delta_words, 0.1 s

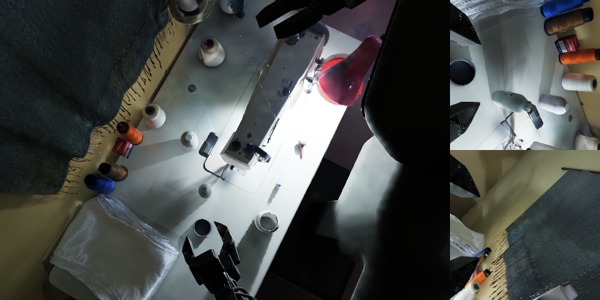R 82 620 360, -86 8 -50, -32 68 66, 79. L -58 908 -50, -33 70 63, 88 -1 47, 76. Camera 1000, 0 98 18, 100 0 0

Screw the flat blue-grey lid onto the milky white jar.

R right 0 tipaway 0 close 1 L down 13 near 4 tipaway 0 open 1
